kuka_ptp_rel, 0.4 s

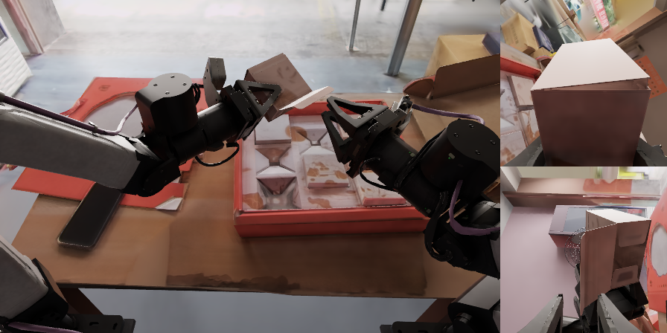R joints 35 51 12 49 -6 91, 253 -114 272, 75 64 17, 13 11 -99, 24. L joints -43 90 39 51 6 -60, 322 -20 245, 65 -76 0, -37 -32 87, 43. Camera -152 -14 579, 69 4 -73, 3 -100 -3

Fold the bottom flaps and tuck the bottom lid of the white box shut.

R: PTP_REL {A1 0.31, A2 4.22, A3 2.06, A4 2.32, A5 0.32, A6 -0.04}
R: GRIP(24.1)
L: PTP_REL {A1 0.17, A2 -0.19, A3 -0.07, A4 -0.12, A5 0.17, A6 0.01}
L: GRIP(37.3)
